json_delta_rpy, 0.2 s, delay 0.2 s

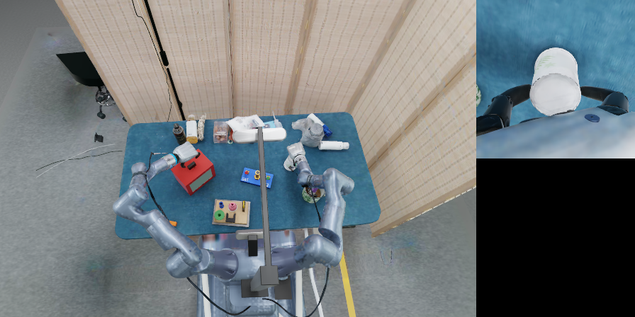R 541 -261 81, -1 0 -100, 98 21 -1, 56, tips -4 87 130, -15 133 148, -20 78 90, -37 79 82, -54 81 72. L 492 278 203, -3 -3 -100, 64 -77 0, 65, tips 3 85 135, 18 137 152, 19 79 82, 36 83 73, 54 83 67. Camera -119 46 1397, 46 -1 -89, -4 -100 -2

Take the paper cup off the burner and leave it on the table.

{"right": {"position": {"x": 0.3, "y": -0.3, "z": 0.0}, "rotation": {"roll": 0.0, "pitch": -0.3, "yaw": -0.4}, "grip": 0.69, "index": {"index_x": 0.0, "index_y": 0.9, "index_z": 0.1}}, "left": {"position": {"x": -3.4, "y": -11.7, "z": -1.0}, "rotation": {"roll": -1.2, "pitch": -0.1, "yaw": 1.9}, "grip": 0.70}}
